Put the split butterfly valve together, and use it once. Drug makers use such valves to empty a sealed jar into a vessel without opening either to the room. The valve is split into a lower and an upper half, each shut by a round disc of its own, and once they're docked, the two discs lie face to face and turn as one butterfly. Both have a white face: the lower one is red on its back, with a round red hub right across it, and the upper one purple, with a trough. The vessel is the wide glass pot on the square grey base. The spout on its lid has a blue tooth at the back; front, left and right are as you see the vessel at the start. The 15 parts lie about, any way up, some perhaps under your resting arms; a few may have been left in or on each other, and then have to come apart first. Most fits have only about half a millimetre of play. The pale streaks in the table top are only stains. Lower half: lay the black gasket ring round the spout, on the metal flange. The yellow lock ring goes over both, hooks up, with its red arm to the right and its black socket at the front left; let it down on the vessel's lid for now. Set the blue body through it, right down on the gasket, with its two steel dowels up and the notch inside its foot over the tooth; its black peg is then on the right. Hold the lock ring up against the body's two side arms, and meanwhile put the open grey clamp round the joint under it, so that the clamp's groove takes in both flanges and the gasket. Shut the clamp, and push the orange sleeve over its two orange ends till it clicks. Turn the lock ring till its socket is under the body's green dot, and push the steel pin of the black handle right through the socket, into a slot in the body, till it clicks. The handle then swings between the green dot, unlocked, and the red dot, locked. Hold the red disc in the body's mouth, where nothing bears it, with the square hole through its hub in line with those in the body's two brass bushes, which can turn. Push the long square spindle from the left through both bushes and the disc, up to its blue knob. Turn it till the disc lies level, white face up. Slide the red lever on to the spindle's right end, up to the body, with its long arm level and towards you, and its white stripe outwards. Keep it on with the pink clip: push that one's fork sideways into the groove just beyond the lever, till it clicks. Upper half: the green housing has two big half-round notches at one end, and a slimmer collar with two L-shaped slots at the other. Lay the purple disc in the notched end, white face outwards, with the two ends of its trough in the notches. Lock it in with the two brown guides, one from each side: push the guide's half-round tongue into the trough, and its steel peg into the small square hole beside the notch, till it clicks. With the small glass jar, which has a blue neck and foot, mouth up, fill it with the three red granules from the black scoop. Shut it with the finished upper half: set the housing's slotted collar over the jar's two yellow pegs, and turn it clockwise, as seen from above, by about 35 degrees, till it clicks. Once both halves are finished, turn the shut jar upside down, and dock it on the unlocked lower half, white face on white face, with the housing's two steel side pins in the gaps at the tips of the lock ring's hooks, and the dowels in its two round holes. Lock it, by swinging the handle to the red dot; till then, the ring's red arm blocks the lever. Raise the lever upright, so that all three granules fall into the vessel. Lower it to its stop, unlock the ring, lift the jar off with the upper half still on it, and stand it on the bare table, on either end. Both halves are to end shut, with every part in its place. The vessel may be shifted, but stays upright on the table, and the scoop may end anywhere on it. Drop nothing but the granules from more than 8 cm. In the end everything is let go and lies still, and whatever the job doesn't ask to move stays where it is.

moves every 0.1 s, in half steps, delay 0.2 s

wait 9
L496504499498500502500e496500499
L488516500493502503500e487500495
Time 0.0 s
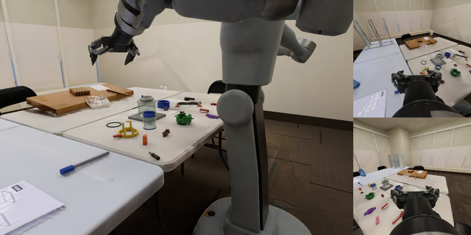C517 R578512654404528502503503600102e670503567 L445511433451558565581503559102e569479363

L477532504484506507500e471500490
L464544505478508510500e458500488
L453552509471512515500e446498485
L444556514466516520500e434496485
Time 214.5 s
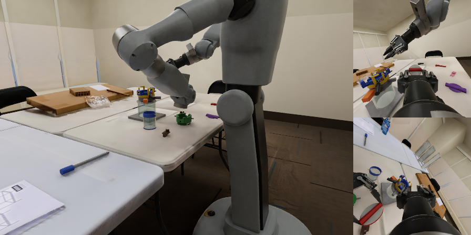C517 R470534563410544498464429561024e586449624 L503554556498513599598519499056e471497409

R507502497507494503500 L481490482506492499490
R507500497509494504500e493488497 L479488484508492500490
R505500497509494504500e491486496 L479486484508492500490
R505498493509492504500 L479490482508492500490
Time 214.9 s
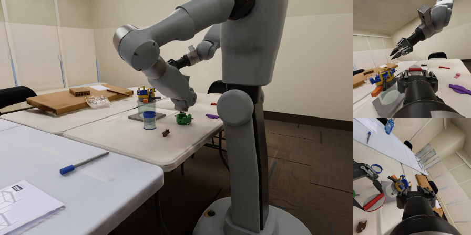C517 R471534562409542497463425555024e585449624 L500551553493507599598519506056e472497406

R507500495507494503500 L479488482508492500490
R505498495507494503500 L481490482508492500490
R505500495509494504500 L481488484508492500490
R505500497509494504500 L481490484508492500490
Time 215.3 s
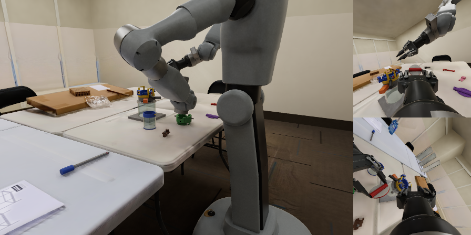C517 R472534561408540495463421548024e584447623 L495548549487501599598518512056e474497404

R507502497507494503500 L479488482508490500490
R507500497509494504500 L479490482508490500490
R505500497509494504500 L479488482508492500490
R505500497509494504500 L477488481508492502490
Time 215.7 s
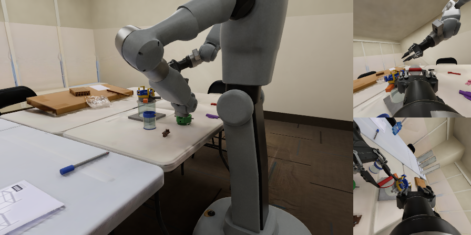C517 R473534561408538493463417541024e584446623 L491546546481495598597517519056e475497402

R505500497509494504500 L477488481508492502490
R507500497509494504500 L481490484506492499490
R511500494517488507500 L488494489504494499490
R516502491526480513500 L497498495
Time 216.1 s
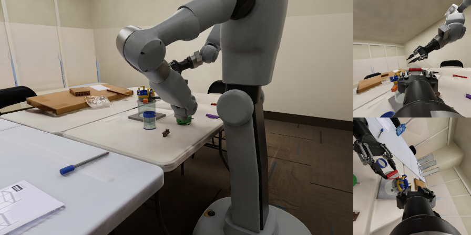C517 R474535560407536491463413534024e583445623 L487543542476489596595517525056e476497400

R518506491530478514500
R520510494530480512500 Le510506492
R518508491532480512500 Le510506490
R520508492532480512500
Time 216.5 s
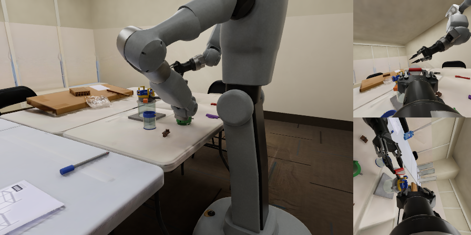C517 R477535557406529484469406513024e580443622 L486542541475488596595516527056e477498399

R520506490530478512500
R520508490530478514500
R518508491530480514500
R518510491530480512500
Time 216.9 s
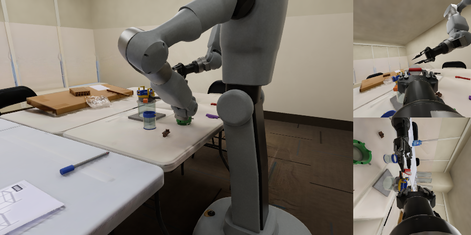C517 R481536555406525475478403487024e576441620 L486542541474488596595516527056e478498399

R511504494517488507500
R509502496517488507500
R514502491522484510500
R511504496519488508500e496498497 Le510504492
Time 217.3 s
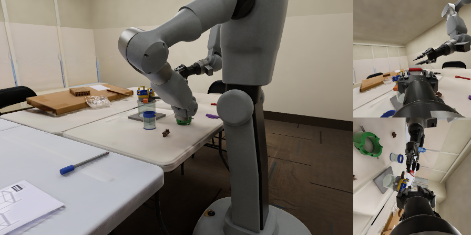C517 R484537553408523467488406468024e571439618 L486542541474488596595516527056e478499398

R511504496517488507500e502500500 Le510506490
R511502496520486510500
R511504496520486510500
R505502497511492504500
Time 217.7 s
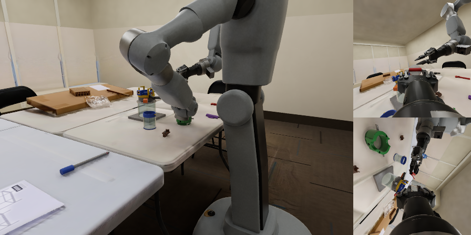C517 R487538551411522461498411454024e569438617 L486543541474488596595516527056e479499397

R505500497509494504500e526506511
R507500495513490507500e551516522
R506498499513492509500
R506500501513492507500
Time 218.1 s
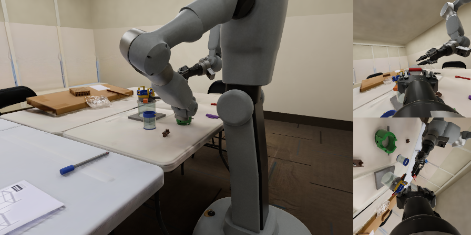C517 R488538550413522456506417445024e570437617 L486542541474488596595516528056e479499397

R504500499507496503500e536512513
R502500500509496504500e538512514
R504498499511494506500 Le510504492
R507498495513490507500 Le510506490
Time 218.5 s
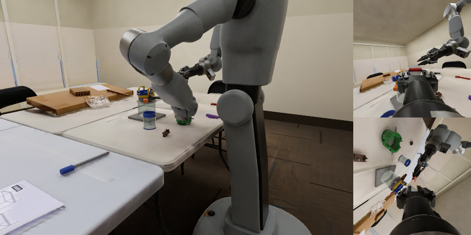C517 R490539550415523453513422439024e576439620 L486542541474488596595516528056e480499397

R507500497513490507500e521502506
R504500499509494506500e535512511
R502498502509496506500
R507500497513492507500
